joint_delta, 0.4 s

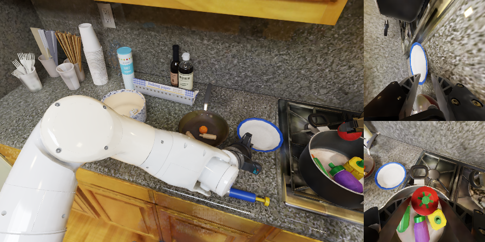R joints 43 -48 -66 -49 95 45 48, 612 -430 192, 49 15 -86, 28 -96 -1, 58. L joints -24 -87 42 -94 -61 33 15, 573 -144 61, 73 -38 -57, -51 25 -82, 25. Camera 87 -15 668, 68 15 -72, 21 -98 0

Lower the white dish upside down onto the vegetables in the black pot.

R485495495522493493518459 L504490503512504496493499
